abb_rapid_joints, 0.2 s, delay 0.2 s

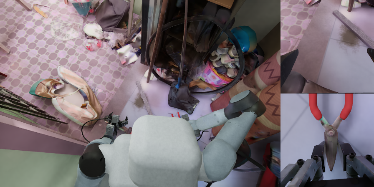R joints 15 52 -125 105 117 4 31, 238 -244 55, 10 3 -99, 36 -93 1, 21. L joints 115 -73 -29 -122 -11 15 -2, 292 208 211, 79 -12 -60, -15 -99 1, 101. Camera 3 53 1427, 35 2 -94, 7 -100 1
T_ROB_R: MoveAbsJ [14.9,51.9,-125.2,105.2,117.5,4.0,30.9], vmax, fine, tool0;
T_ROB_R: g_MoveTo 20.7;
T_ROB_L: MoveAbsJ [114.9,-73.5,-28.7,-122.1,-10.9,14.7,-2.5], vmax, fine, tool0;
T_ROB_L: g_MoveTo 101.4;

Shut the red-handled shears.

T_ROB_R: MoveAbsJ [15.1,56.4,-120.1,104.6,123.3,1.9,33.8], vmax, fine, tool0;
T_ROB_R: g_MoveTo 0.0;
